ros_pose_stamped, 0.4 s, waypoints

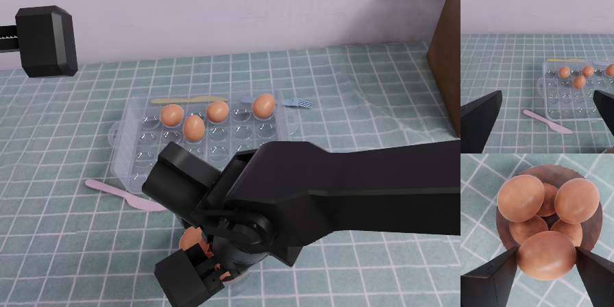R 232 71 72, 30 20 -93, 56 -83 0, 50. L 362 290 313, 77 1 -64, 1 -100 0, 86. Camera -1 30 534, 67 7 -74, 1 -100 -8
right_pose: {position: {x: 0.2321, y: 0.0713, z: 0.0724}, orientation: {x: -0.940, y: -0.287, z: -0.174, w: 0.054}}
right_gripper: {position: 0.0497}
left_pose: {position: {x: 0.3621, y: 0.2901, z: 0.3134}, orientation: {x: -0.905, y: -0.005, z: -0.425, w: 0.002}}
left_gripper: {position: 0.0857}

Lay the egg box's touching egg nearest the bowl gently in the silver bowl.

right_pose: {position: {x: 0.2322, y: 0.0716, z: 0.0665}, orientation: {x: -0.941, y: -0.285, z: -0.173, w: 0.052}}
right_gripper: {position: 0.0451}
left_pose: {position: {x: 0.3621, y: 0.2901, z: 0.3134}, orientation: {x: -0.905, y: -0.005, z: -0.425, w: 0.001}}
